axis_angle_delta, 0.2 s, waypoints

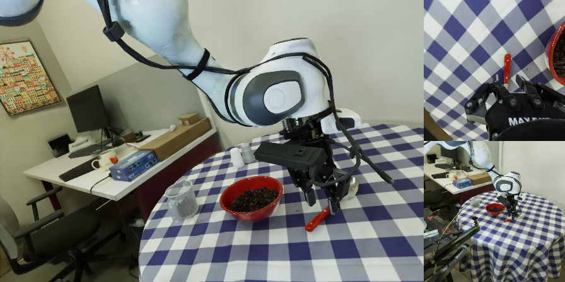R 579 -292 32, -4 1 -100, 43 90 -1, 45. Camera 133 -399 382, 76 57 -30, 49 -82 -31

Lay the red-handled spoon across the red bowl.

position: 1.1 -0.5 -1.6; rotation: -0.19 -0.96 -0.22 2.2; gripper: 4.5
